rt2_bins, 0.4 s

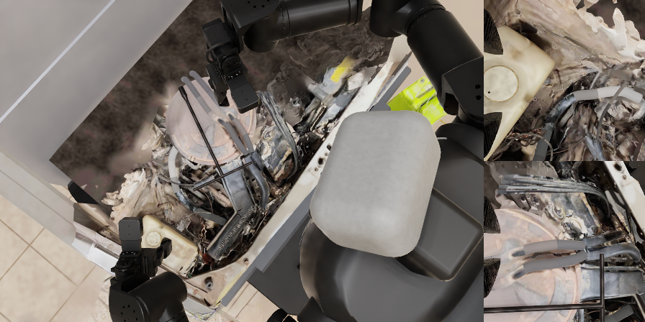R 411 -103 237, -16 7 -99, 42 91 0, 26. L 353 318 128, 22 -26 -94, -77 -64 0, 60. Camera 195 125 1210, 10 -12 -99, -77 -63 0

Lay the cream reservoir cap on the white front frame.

0 128 128 128 128 128 128 182 128 128 125 130 127 130 229
